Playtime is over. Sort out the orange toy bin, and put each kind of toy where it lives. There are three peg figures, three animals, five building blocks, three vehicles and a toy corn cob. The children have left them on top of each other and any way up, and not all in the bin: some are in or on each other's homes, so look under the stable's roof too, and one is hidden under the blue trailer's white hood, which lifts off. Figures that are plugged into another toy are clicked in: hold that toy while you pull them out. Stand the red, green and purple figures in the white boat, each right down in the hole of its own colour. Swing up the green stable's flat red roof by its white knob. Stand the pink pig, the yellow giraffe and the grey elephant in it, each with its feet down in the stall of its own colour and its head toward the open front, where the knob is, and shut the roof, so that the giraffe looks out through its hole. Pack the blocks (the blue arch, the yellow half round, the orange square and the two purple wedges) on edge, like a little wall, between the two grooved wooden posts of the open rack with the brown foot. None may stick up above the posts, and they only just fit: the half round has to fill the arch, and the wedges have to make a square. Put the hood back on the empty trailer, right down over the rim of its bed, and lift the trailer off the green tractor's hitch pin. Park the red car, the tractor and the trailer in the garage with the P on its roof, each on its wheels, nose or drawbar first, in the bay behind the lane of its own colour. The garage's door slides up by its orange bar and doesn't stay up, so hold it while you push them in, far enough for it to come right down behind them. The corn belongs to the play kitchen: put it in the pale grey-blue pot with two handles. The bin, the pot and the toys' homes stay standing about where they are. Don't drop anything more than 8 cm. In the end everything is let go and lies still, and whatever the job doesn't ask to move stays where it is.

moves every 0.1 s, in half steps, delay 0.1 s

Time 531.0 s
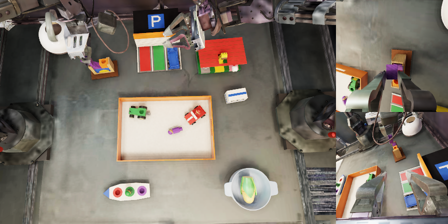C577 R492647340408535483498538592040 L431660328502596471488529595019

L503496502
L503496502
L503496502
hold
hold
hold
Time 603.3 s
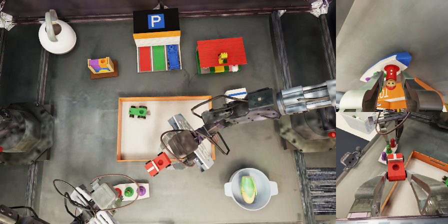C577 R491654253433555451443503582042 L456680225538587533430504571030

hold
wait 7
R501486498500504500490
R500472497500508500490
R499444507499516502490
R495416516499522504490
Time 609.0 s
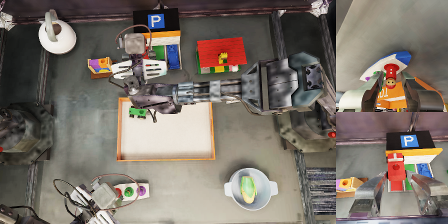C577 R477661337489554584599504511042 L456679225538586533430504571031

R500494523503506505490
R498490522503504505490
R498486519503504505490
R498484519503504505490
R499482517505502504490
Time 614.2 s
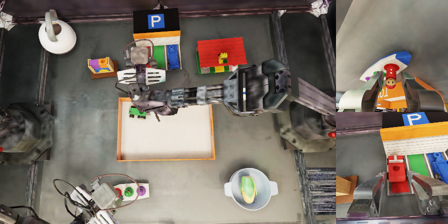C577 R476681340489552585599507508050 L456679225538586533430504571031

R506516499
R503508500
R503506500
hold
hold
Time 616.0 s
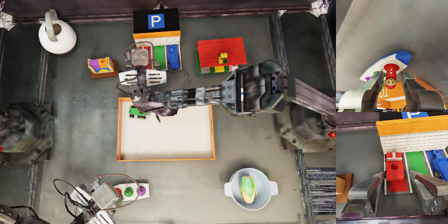C577 R477683340491552585600505507056 L456679225538586533430504571031

R504464463494484495500
R501456454489474494500
R498454455486466492483
R496458453483462489483
R493460454483460489489
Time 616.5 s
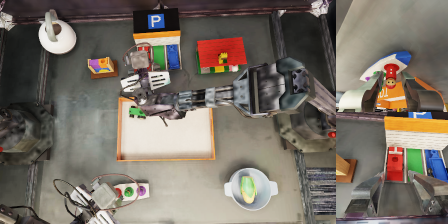C577 R478679333482559579597498523045 L456679225538586533430504571031

R491462454483462489500
R490466451482462488500
R490468448482462488500
R490468451482462491500
R490472451482462491500
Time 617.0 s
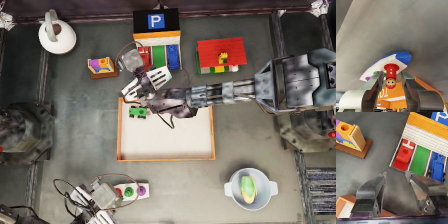C577 R476674325470572563585490552039 L456679225538586533430504571031

R490472451480462489500
R492476453482464488500
R493476454480464489500
R491474457482466491500
R490474458481466492500
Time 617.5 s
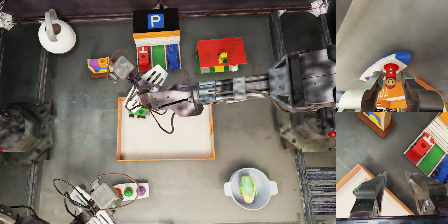C577 R474673315464583542563488577039 L456679225538586533430504571031

R488474460481468492500
R487472459481468492500
R485472458479468491500
R486476456479468491500
R488482457481470492500
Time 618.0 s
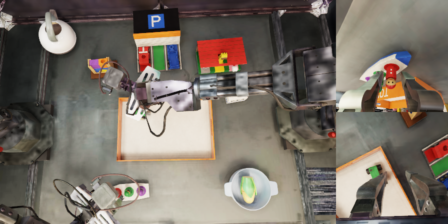C577 R472672305466592521536492593039 L456679225538586533430504571031

R491490473485480496500
R496498476488484496500
R496502479489486494500
R496502479489486494500
R495502481491488495500
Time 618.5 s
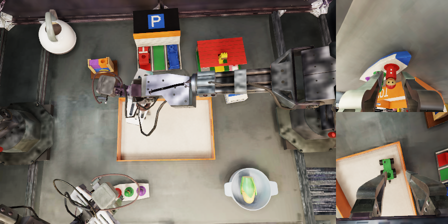C577 R471670298470595506518499598039 L456679225538586533430504571031

R497502485492492497500
R498502486494494498500
R500502484493496499500
R501502483494496501500
R500500487
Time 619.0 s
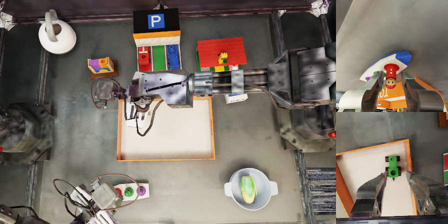C577 R471671295473596501511502599039 L456679225538586533430504571031

R499500492
R498500493
R499500494
R499500494
R498500493
R498500493
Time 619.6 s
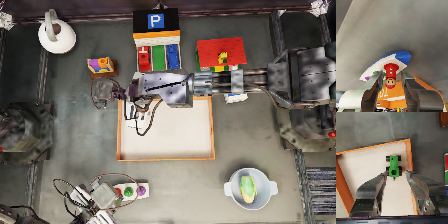C577 R471671294473596500511503599039 L456679225538586533430504571031

R501500496
hold
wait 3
R501506498
R500512500
R494524501498500499500
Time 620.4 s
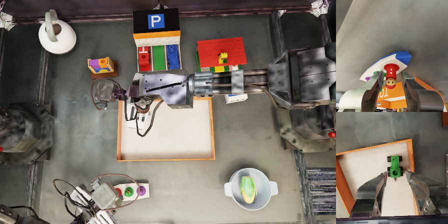C577 R471671294473596499511504599039 L456679225538586533430504571031

R492534501
R492538501
R489526504
R488520503
R488518503
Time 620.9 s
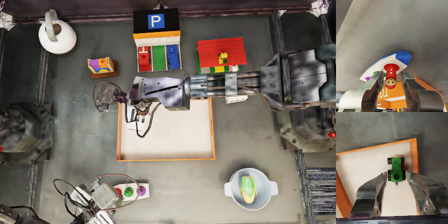C577 R470677293474597499511504599039 L456679225538586533430504571031

R488518506
R490514503
R486512504
R486514504
R488510506
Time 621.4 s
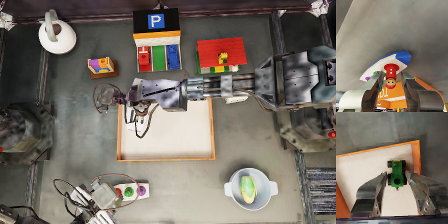C577 R469681294474597499511504599039 L456679225538586533430504571031

R491506505
R493502505
R493502505
R495502503
R493500505
R493498502
R498500503502502501472
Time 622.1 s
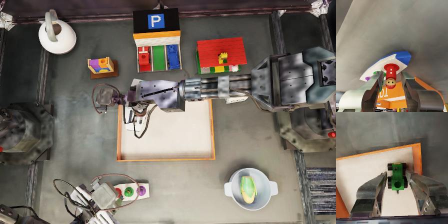C577 R468682294473596499511504599039 L456679225538586533430504571031

R500500503500502500472
R500502503500502500483
R502500501501502498489
R502502501501502498490
R500500500500500500490
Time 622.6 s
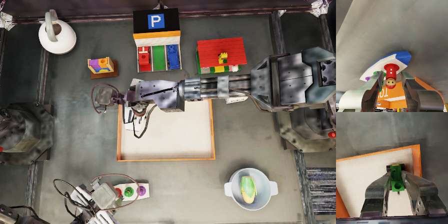C577 R467682294473596499511504599021 L456679225538586533430504571031

R500502500500500500490
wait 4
R498496499
R496490499
R497472500
R497450500500502500490
R500422510499510502490
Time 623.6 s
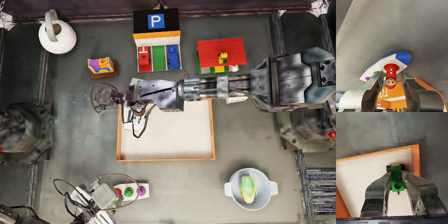C577 R468681294475597499511504599021 L456679225538586533430504571031

R501398518499518504490
R504386537501530506490
R510392552502538507490
R513408567502542507490
R517422572501544506490
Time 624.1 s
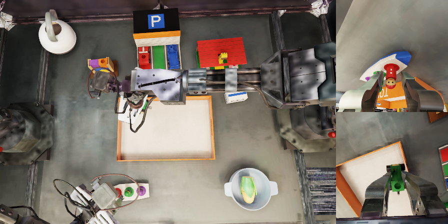C577 R470667299477597504530504595021 L456679225538586533430504571031

R518438573501546506490
R518444571502546507490
R519452569502544507490
R521458570501544506490
R525466568502544504490
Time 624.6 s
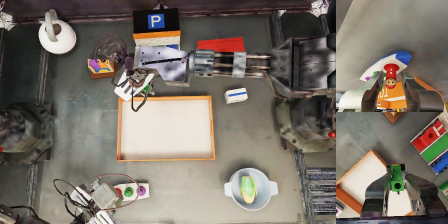C577 R475661312479597512561503579021 L456679225538586533430504571031

R528472571502546504490
R526478570503546505490
R526486570502544504490
R529498569503544502490
R531510571503544500490
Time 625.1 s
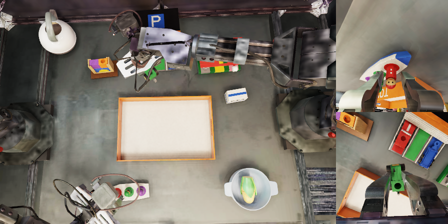C577 R481661325483597519585504553021 L456679225538586533430504571031

R532524569501546498490
R535542569501546498490
R529550559501538498490
R525550548501528498490
R520548536500522497490
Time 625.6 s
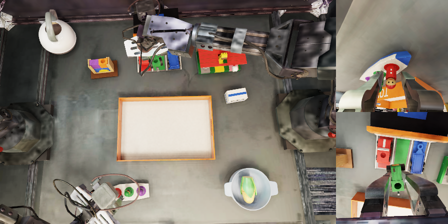C577 R487667337489597524597505522021 L456679225538586533430504571031

R516540528500518497490
R515532522501512496490
R514526521502508497490
R513524516501508498490
R512520514501506498490
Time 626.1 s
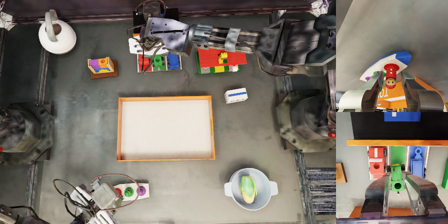C577 R488675341493597525599505512020 L456679225538586533430504571031

R512518514500506497490
R512518514500506497490
R511514512
R508508512
R506506512
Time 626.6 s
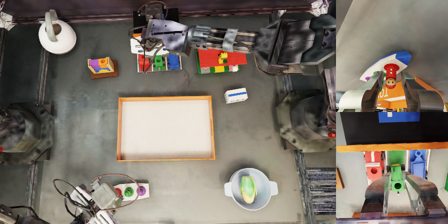C577 R489678342493597525599504509020 L456679225538586533430504571031

R505504509
R504500508
R504496508
R504496508
R504496508
R504496508
R504496508
